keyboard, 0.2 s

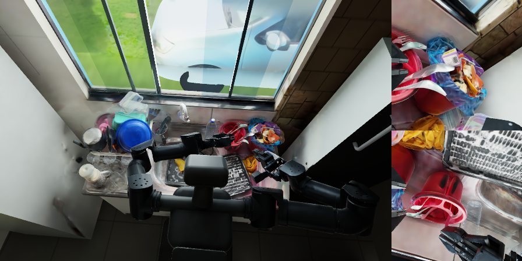R 354 1072 517, -36 56 75, -39 -82 42, 29. L 231 1091 630, 82 38 43, 18 55 -82, 9. Camera 1385, 1 85 53, 100 -1 0

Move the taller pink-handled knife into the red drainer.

L> f10 x9
